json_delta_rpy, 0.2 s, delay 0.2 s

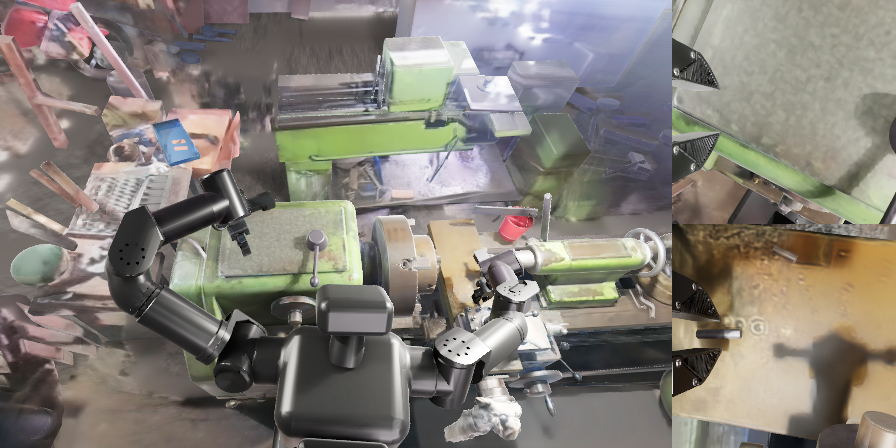R 436 -547 -245, 3 -8 -100, 28 -95 9, 25. L 386 337 117, 0 0 -100, -84 -55 0, 39. Camera -200 23 1154, 56 2 -83, 7 -100 2

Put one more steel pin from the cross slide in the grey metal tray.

{"right": {"position": {"x": -0.7, "y": -0.4, "z": -4.5}, "rotation": {"roll": 0.0, "pitch": -0.1, "yaw": -0.1}, "grip": 0.18}, "left": {"grip": 0.39}}
